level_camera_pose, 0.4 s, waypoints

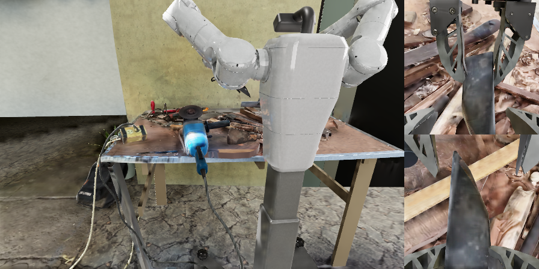R 299 219 1111, -58 80 18, 17 -9 98, 32. L 235 179 1123, 71 71 -2, -11 9 -99, 53. Camera 402, 0 33 94, 100 0 0
R575555528442580518517491598032 L559545531571571498489509401053

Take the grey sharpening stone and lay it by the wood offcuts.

R575552529440579513511492599000
